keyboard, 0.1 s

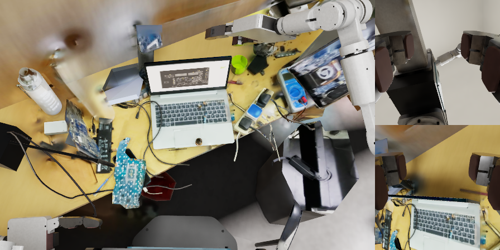R 122 971 718, -48 77 43, 86 50 8, 101. L -281 1085 50, 100 -7 4, -6 -23 97, 81. Camera 1241, 0 93 37, 100 0 0

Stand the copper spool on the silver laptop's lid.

R> x1 L> d15 r25 w5 i13 e3 l3 x1
